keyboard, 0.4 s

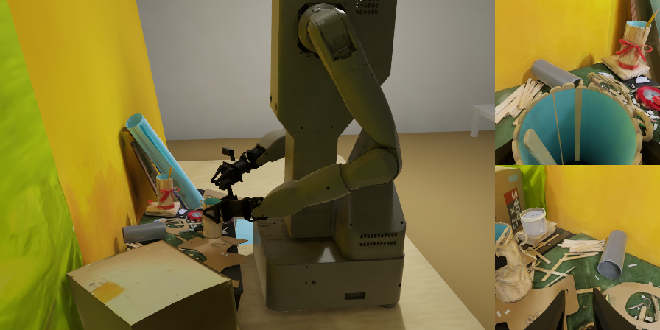R -123 774 1932, -75 23 -62, -63 3 77, 23. L -132 808 1758, -83 23 50, 51 -2 86, 66. Base. Camera 979, 0 34 94, 100 0 0

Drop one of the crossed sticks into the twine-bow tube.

R> a6 r5 w55 i5 e9 l4 L> a40 r21 w29 x40
